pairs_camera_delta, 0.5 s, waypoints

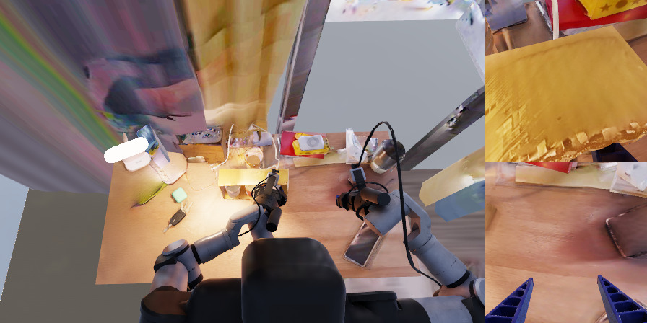R 368 117 1095, -8 -12 99, 98 -19 6, 66. L 128 97 1235, 30 -41 86, 94 27 -20, 42. Camera 1239, -2 -39 -92

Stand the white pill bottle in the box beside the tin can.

R: position x=+0 y=+0 z=+0 rotation rx=+0.0 ry=+0.0 rz=-0.1 grip=-1 | L: position x=+0 y=+2 z=+1 rotation rx=-0.2 ry=+0.3 rz=+0.1 grip=+15
